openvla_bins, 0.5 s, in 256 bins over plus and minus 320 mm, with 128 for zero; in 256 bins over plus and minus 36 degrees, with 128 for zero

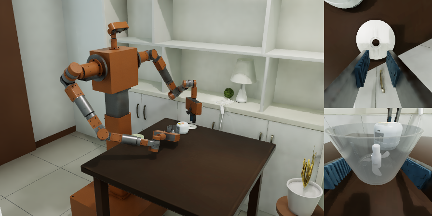R 70 184 2017, 35 2 93, 93 14 -35, 86. L 230 92 2195, -1 94 35, -42 -32 85, 28. Camera 890, 0 -94 -34

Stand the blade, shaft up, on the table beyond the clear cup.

128 128 128 128 128 128 209 106 119 97 128 128 128 82
